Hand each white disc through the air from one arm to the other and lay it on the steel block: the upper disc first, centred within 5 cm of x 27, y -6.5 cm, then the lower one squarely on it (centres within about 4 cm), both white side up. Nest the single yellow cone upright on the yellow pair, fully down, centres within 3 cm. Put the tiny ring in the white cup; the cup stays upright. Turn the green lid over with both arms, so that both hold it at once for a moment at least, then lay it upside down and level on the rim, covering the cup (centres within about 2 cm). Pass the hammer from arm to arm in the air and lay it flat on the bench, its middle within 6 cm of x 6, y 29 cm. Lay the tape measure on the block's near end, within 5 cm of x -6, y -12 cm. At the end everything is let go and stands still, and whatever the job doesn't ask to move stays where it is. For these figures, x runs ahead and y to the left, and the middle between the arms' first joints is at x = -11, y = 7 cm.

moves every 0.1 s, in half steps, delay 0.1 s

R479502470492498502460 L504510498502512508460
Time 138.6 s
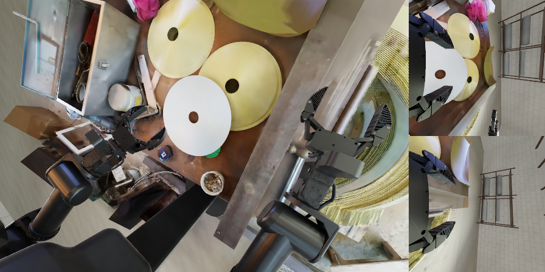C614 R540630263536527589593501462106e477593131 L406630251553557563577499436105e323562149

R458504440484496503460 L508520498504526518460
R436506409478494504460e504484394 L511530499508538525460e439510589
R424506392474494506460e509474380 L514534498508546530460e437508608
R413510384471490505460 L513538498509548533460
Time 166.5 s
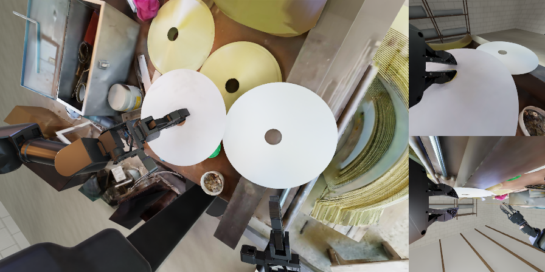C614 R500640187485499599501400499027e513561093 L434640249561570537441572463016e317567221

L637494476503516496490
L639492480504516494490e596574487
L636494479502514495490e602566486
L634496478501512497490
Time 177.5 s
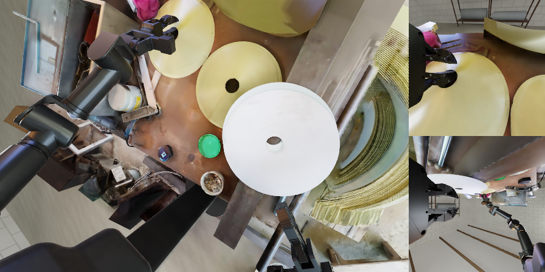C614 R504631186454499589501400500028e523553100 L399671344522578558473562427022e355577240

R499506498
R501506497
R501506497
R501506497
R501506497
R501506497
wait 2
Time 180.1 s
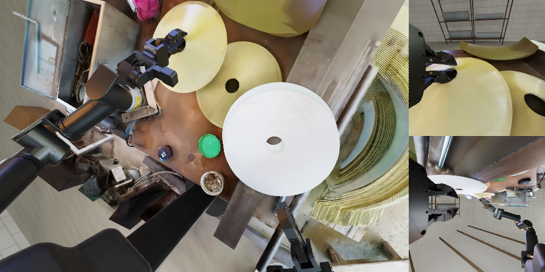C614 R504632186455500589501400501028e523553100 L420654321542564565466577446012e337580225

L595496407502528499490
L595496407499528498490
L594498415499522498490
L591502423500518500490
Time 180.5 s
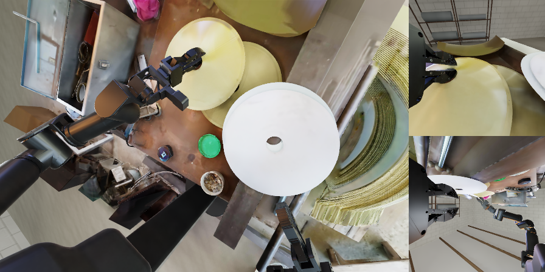C614 R504632186455500589501400501028e523553100 L438654302553564556456577453012e339582223

L590508434500512500490
L586512443500506500490
L580516450
L579520453
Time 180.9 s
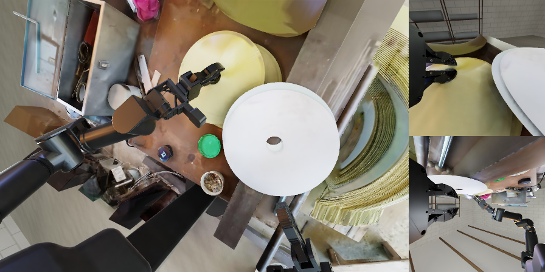C614 R504632186455500589501400501028e523553100 L455657289556565552453576456012e348587220

L560526467497500504490
L541530478493500508490
L518524496495500507490
L509514505495500504490
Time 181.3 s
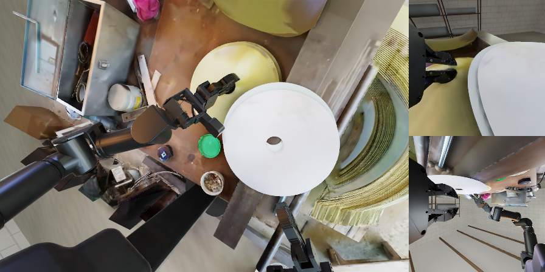C614 R504632186455500589501400501028e523553100 L465663282554569549450573453012e358590218

L503506505
L506498504
L505496502
L504496503
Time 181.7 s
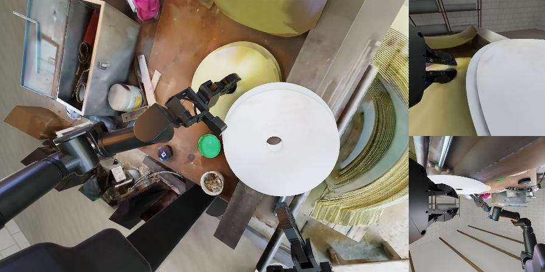C614 R504632186455500589501400501028e523553100 L466665282552570548449571452012e360590218

L504496503
L504496503
L504496503
L503496501
L501498502
hold
L500498500502502499514
L500498500502502499511
L498500501500500500509
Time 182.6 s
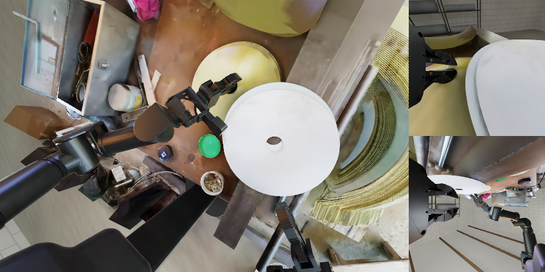C614 R504632186455500589501400501028e523553100 L466664282553570548449571453016e360590219

hold
L496504497488500512500
L496506495478500524500
L494484492485500516500
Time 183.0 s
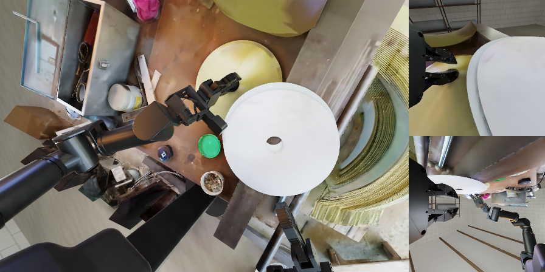C614 R504632186455500589501400501028e523553100 L465665282548576544444565449021e360589220

L487470486495500507500
L456464459493492503500
L437456437487486502500
L423476410476474501500
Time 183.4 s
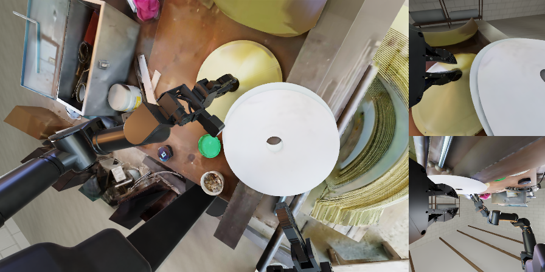C614 R504632186455500589501400501028e523553100 L458657275542582539444557440021e356589218

L419496401469462500500
L417506393464458499500
L422504393463456498500
L421504396464456499500
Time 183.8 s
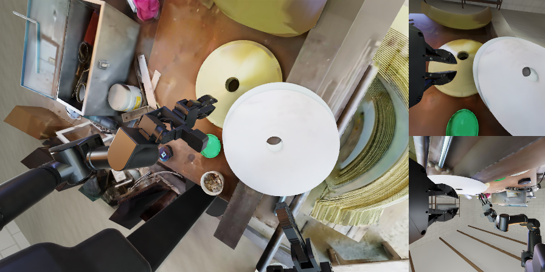C614 R504632186455500589501400501028e523553100 L444656258533589532462543418021e349591208

L419504392462458500500
L418502395462458499500
L418502395464456499500
L431516393464458499500
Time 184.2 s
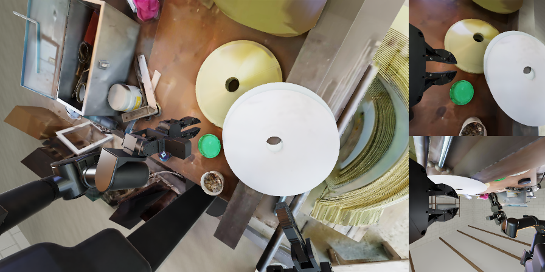C614 R504632186455500589501400501028e523553100 L428656238526595517490520403021e344591193

L444530389464460499500
L494562419479474501500e532496409
L541588442489488501500e560506431
L549584459494496501500
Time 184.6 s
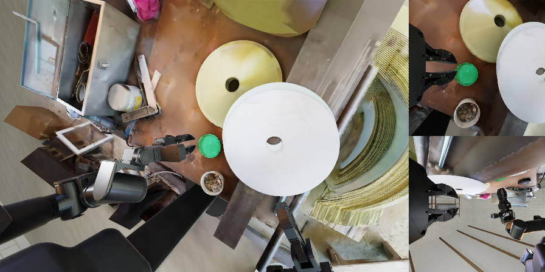C614 R504632186455500589501400501028e523553100 L423664221524597506512503401021e346590178

L536566474
L519534489
L504512494e502502508
Le494502512
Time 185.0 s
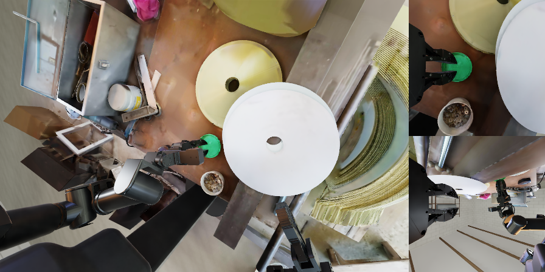C614 R504632186455500589501400501028e523553100 L430675217524597504514501401021e354591173

hold
hold
hold
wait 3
L500502500500500500540
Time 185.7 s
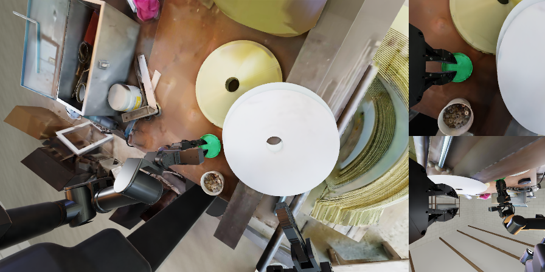C614 R504632186455500589501400501028e523553100 L430675217524597504514501401021e353591174

L500504500500500500540
L500506500500500500540
L500508500500500500540e493502517
L499508498500500500540e492502520
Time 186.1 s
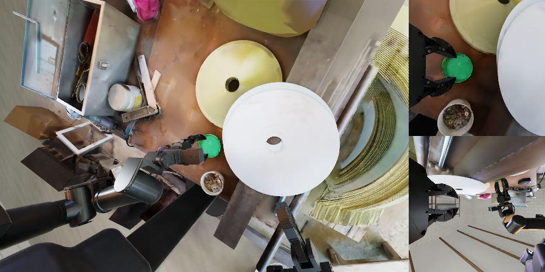C614 R504632186455500589501400501028e523553100 L430676217524597504514501401065e353591175

L500504504500502500534
L503508501500502500520
L501512502500500500509
L500516500
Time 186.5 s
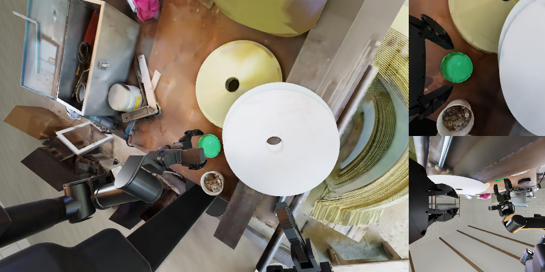C614 R504632186455500589501400501028e523553100 L430677217524597504513501401104e352592177

L504518498e500502513
L508526498e504504518
L512528507
L520520504
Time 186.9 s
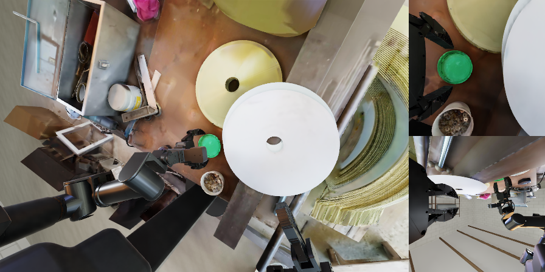C614 R504632186455500589501400501028e523553100 L431681217524597504514501401105e353592179

L523510502
L521502503e512506521
L519502502e508506525
L509500505
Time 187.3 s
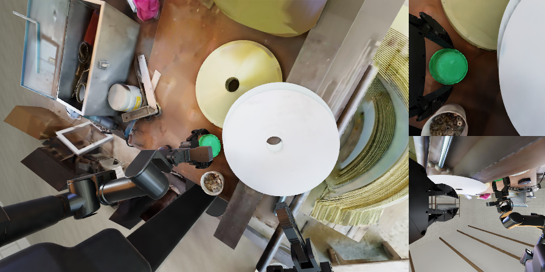C614 R504632186455500589501400501028e523553100 L435683217524597504514501401105e356593181

L504500503
hold
hold
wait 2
L500502500500500500472
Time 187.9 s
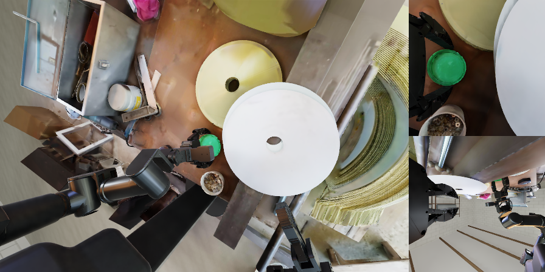C614 R504632186455500589501400501028e523553100 L435683218524597504514501401105e356593183

L500502500500500500472
L500500500500500500476
L496504497500500500478
L496504497500500500478
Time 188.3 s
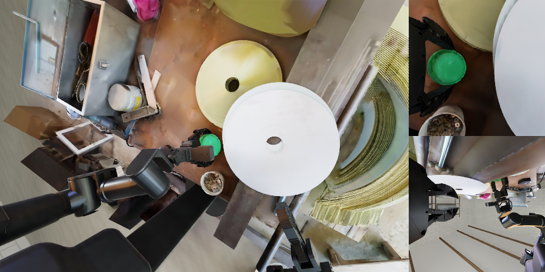C614 R504632186455500589501400501028e523553100 L436683218524597504514501401100e356593183

L496504497501500502478
L496504497
L496504497
L496504497
